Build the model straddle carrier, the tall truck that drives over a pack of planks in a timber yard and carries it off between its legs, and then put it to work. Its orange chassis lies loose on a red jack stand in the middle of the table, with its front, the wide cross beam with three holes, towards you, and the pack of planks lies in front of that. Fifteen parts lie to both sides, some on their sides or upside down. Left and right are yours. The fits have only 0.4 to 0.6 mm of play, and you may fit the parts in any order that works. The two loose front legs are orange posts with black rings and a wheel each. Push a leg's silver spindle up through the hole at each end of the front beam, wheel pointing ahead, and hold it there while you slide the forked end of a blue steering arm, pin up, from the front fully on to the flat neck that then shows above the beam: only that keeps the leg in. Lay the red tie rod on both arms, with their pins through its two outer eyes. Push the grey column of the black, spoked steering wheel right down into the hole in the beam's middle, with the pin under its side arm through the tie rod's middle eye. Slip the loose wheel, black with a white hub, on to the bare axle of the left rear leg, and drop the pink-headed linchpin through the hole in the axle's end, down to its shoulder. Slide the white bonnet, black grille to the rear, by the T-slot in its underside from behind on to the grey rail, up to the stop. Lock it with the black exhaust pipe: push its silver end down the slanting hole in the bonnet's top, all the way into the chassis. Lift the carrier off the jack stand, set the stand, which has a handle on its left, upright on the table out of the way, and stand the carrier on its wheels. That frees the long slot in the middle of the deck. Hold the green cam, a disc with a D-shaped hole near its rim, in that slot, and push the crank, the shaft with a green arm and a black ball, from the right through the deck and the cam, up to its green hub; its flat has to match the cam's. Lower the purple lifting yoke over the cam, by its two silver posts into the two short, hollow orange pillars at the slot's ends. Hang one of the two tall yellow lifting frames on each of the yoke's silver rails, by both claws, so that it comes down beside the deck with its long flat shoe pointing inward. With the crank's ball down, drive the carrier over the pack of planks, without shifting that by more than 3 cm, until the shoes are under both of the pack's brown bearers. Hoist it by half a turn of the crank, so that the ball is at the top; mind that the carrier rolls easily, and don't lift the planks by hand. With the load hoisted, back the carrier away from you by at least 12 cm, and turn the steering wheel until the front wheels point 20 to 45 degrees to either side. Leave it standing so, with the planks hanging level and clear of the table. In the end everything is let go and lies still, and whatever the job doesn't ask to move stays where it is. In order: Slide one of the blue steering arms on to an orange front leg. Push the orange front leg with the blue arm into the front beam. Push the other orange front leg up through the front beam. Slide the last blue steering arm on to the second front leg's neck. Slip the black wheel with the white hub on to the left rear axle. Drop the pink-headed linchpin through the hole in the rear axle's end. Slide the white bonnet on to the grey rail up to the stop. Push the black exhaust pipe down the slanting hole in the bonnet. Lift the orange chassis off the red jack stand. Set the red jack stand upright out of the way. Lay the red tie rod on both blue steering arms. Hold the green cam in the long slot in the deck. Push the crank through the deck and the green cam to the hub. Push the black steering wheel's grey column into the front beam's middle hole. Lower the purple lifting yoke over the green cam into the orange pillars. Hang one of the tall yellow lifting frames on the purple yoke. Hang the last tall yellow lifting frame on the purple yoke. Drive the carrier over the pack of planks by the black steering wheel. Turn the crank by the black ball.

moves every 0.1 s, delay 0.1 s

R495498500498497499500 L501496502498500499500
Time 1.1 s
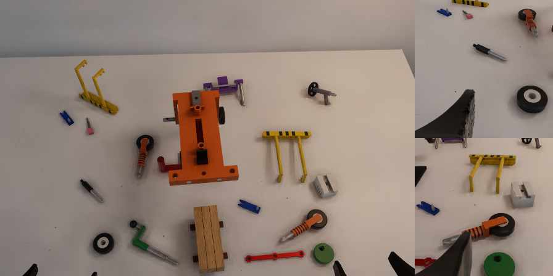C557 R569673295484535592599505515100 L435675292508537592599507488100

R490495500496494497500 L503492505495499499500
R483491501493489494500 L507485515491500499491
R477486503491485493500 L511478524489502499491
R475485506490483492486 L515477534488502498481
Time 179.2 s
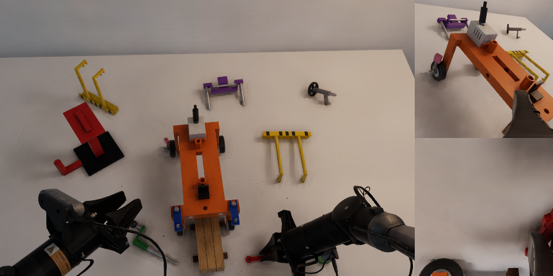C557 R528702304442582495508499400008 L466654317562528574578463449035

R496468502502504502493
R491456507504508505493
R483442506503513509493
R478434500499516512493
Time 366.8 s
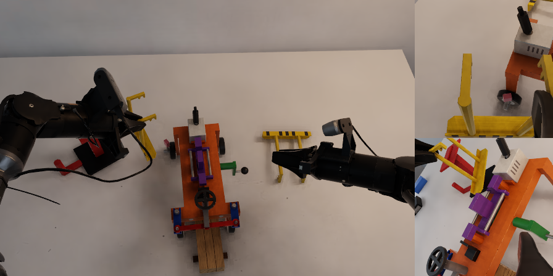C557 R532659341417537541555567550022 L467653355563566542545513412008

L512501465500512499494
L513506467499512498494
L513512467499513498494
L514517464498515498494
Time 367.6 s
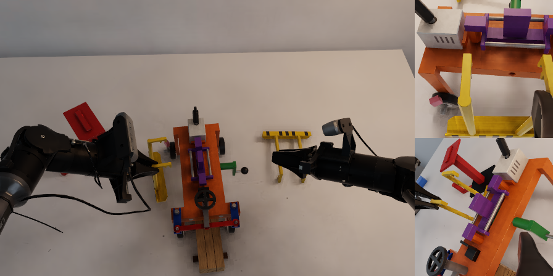C557 R532659341417537541555567550022 L474665337571567521520510403008

L518514498497506496494
L518511500497505496494
L515507502498504496494
L513502503500503497494
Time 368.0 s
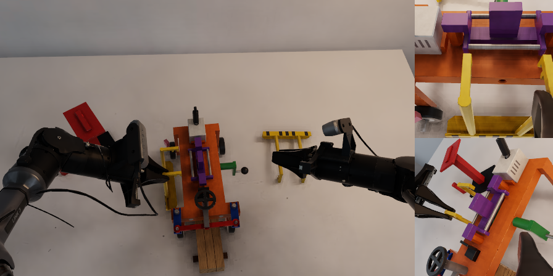C557 R532659341417537541555567550022 L479671336573566514514505401008

L512498503501502497494
L512496502501501497494
L512496503
L510497503
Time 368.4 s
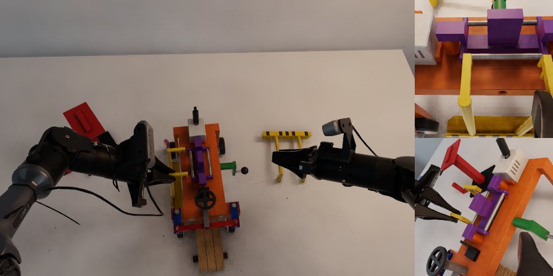C557 R532659341417537541555567550022 L482672337574566512512505401008

L508497504504500499494
L507498505508500499494
L505498505507500499494
L504497502504500498494
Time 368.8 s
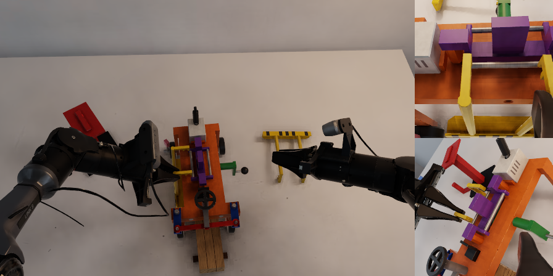C557 R532659341417537541555567550022 L483672338574566515512509401008

L503496500
L503496499
L503496499
L503496499
L503496499
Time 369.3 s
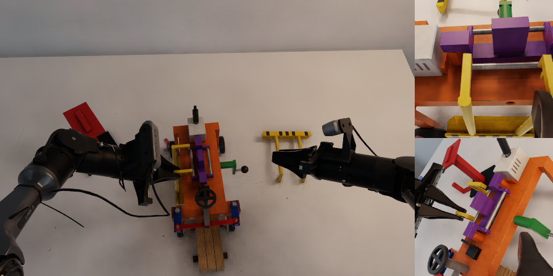C557 R532659341417537541555567550022 L484672339574565517512511401008

L502497499
L501497499
L500498499
hold
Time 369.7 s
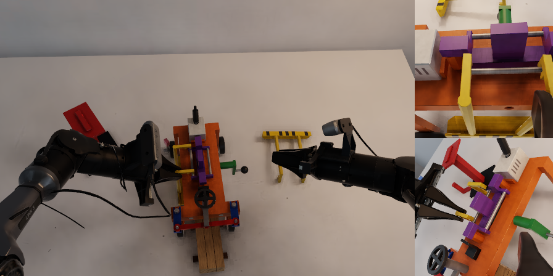C557 R532659341417537541555567550022 L484672338575564517512511401008

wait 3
L501499501501501500494
L502498502501502499494
L502499501
L502501501
